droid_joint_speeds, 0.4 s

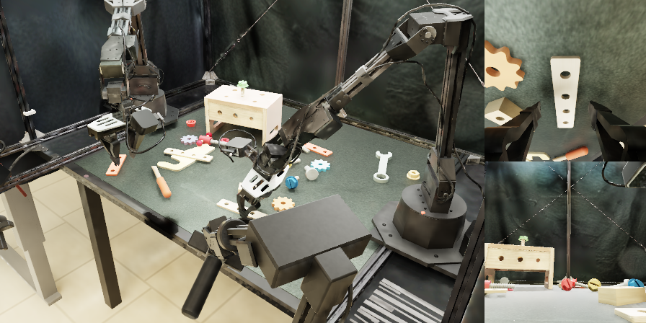R joints 32 7 41 -32 22 52, -172 -126 21, -7 43 -90, -99 -16 1, 57. L joints -45 17 3 0 70 -46, -298 162 102, -4 -2 -100, 100 5 -4, 38. Camera -792 -642 604, 65 57 -50, 65 -76 -1

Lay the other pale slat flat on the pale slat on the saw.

[-0.01, 0.08, 0.02, -0.16, -0.09, 0.16, 0.01, 0.00, 0.00, 0.00, 0.00, 0.00, 0.00, 0.32]
